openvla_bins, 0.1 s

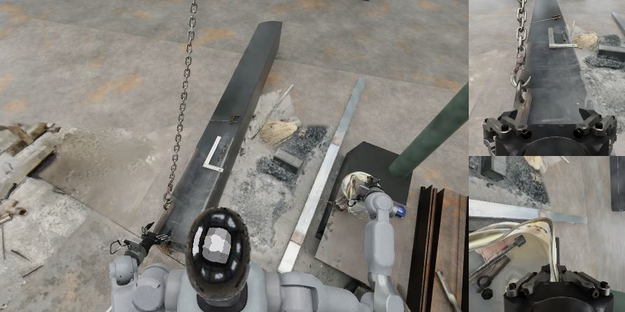R 648 106 1263, 31 -28 91, 31 -88 -37, 9. L -345 337 1254, 26 -32 91, 95 25 -18, 97. Camera 1382, 0 -57 -82

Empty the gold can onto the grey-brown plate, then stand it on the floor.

140 129 127 129 131 131 0 128 128 128 128 128 128 255
